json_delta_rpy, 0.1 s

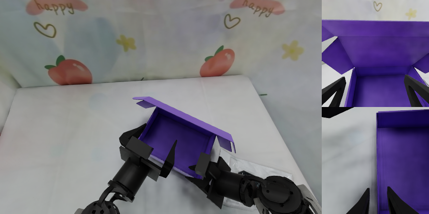R 322 15 64, 37 61 -70, 85 -52 -1, 26. L 408 105 155, 81 -57 -16, -58 -82 0, 89. Camera 261 129 540, 52 -8 -85, -8 -100 5

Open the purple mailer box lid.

{"right": {"position": {"x": 0.6, "y": 4.6, "z": -2.6}, "rotation": {"roll": 0.2, "pitch": 0.2, "yaw": 0.3}, "grip": 0.28}, "left": {"position": {"x": 4.8, "y": -4.6, "z": 1.9}, "rotation": {"roll": -0.7, "pitch": -1.2, "yaw": 0.0}}}
